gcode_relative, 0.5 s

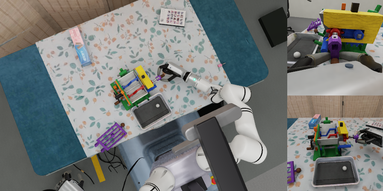R 430 -104 86, -10 98 -18, 99 11 6, 13, tips -11 78 128, -9 116 134, -17 87 81, -34 86 77, -53 91 74. L 181 478 154, 58 -18 -79, 74 52 42, 33, tips -5 67 134, -4 124 142, 7 85 85, 25 87 81, 44 93 78. Camera 255 77 1385, 10 -5 -99, -44 -90 0

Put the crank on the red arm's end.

T1 G91 G1 X-0.9 Y10.5 Z-0.2 A0.0 B0.0 C0.0 S0.0
T2 G91 G1 X-0.3 Y-0.2 Z-0.2 A0.0 B0.0 C0.0 S38.9
